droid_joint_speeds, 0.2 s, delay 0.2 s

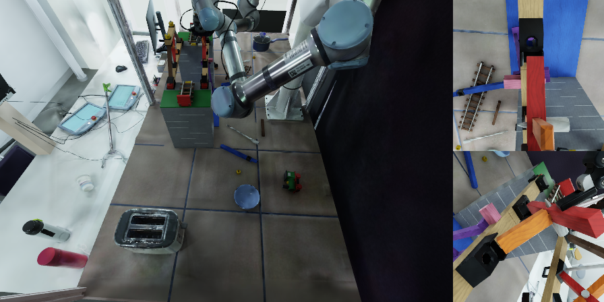R joints 59 -51 91 -25 129 -47, 612 -84 440, 31 81 -50, 46 33 82, 26. L joints -58 -154 -96 -83 -140 200, 556 -9 484, 5 -45 -89, 100 6 2, 20. Camera 384 1118 1019, 2 -57 -82, -100 -5 1

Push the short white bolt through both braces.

[0.00, 0.00, 0.00, 0.00, 0.00, 0.00, 0.71, 0.01, 0.02, 0.00, -0.03, 0.01, -0.01, 1.00]
